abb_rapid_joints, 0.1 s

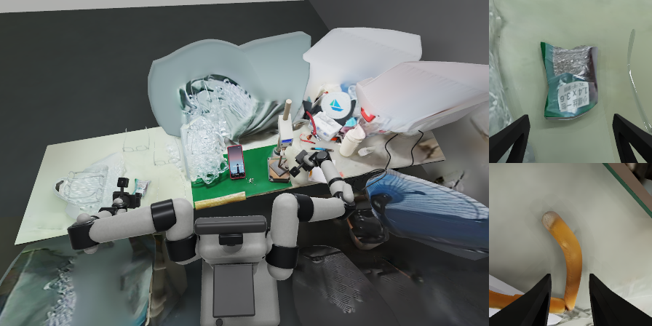R joints -27 57 -33 -80 -52 -29 -47, 485 -365 16, 26 2 -97, 73 66 20, 33. L joints -37 96 -78 -96 77 -11 -11, 318 488 79, 65 -6 -76, -10 -99 0, 72. Camera -188 -24 1273, 48 -2 -88, -4 -100 0
T_ROB_R: MoveAbsJ [-27.1,56.6,-33.5,-80.2,-51.8,-29.3,-46.6], vmax, fine, tool0;
T_ROB_R: g_MoveTo 32.9;
T_ROB_L: MoveAbsJ [-37.0,96.4,-78.4,-96.1,76.6,-11.0,-10.7], vmax, fine, tool0;
T_ROB_L: g_MoveTo 71.5;

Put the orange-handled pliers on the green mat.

T_ROB_R: MoveAbsJ [-27.1,55.5,-33.0,-79.1,-52.3,-29.8,-46.4], vmax, fine, tool0;
T_ROB_R: g_MoveTo 25.2;
T_ROB_L: MoveAbsJ [-39.1,99.9,-79.4,-98.9,76.7,-9.7,-11.2], vmax, fine, tool0;
T_ROB_L: g_MoveTo 73.0;
